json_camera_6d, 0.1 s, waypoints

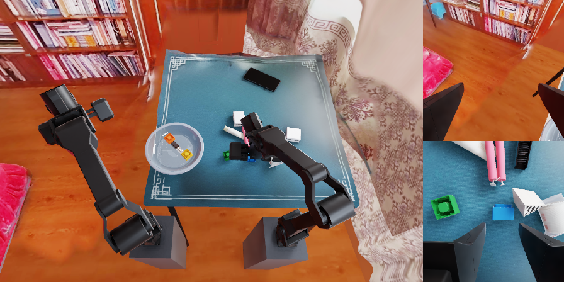R 156 56 950, 0 24 97, 100 4 -1, 40. L -404 -71 770, -44 -23 87, 84 -46 30, 86. Camera 920, 1 -50 -87
{"right": {"position": [0.156, 0.056, 0.950], "rotation": [0.043, -0.971, 0.236, 0.999, 0.042, -0.009], "gripper": 0.040}, "left": {"position": [-0.404, -0.071, 0.770], "rotation": [-0.335, -0.858, -0.390, 0.835, -0.462, 0.299], "gripper": 0.086}}

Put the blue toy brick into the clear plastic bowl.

{"right": {"position": [0.157, 0.058, 0.952], "rotation": [0.045, -0.970, 0.237, 0.999, 0.044, -0.008], "gripper": 0.040}, "left": {"position": [-0.404, -0.072, 0.770], "rotation": [-0.330, -0.859, -0.392, 0.841, -0.455, 0.291], "gripper": 0.086}}
